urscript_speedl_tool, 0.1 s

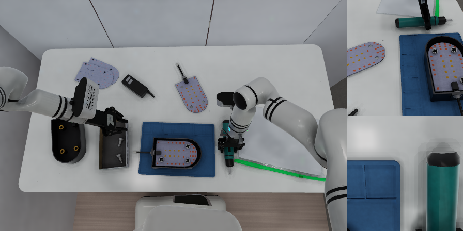R 176 835 119, 1 96 -27, 100 -1 0, 43. L -186 703 178, 58 82 -2, -3 0 -100, 21. Camera 852, -3 96 29, 100 3 0

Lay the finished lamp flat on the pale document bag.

speedl(in_tool([0.004, -0.009, -0.023, 0.00, 0.00, 0.00]), a=5) # right
rq_move(74) # right
speedl(in_tool([0.000, 0.000, 0.000, 0.00, 0.00, 0.00]), a=5) # left
rq_move(168) # left
